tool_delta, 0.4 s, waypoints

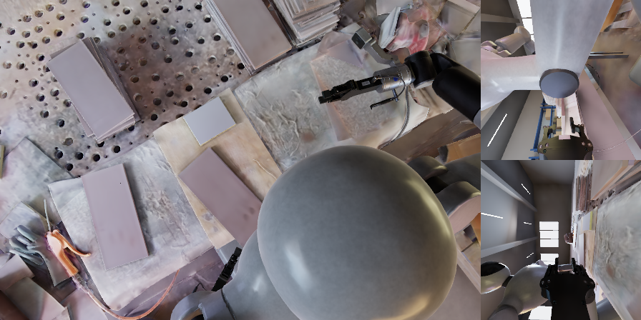R 218 895 303, -96 -1 -27, -1 100 0, 34. L -10 1042 -97, 49 0 87, 0 100 0, 35. Camera 1100, 0 99 16, 100 0 0

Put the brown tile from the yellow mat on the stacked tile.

R500500500500500500499 L500501545500500500499
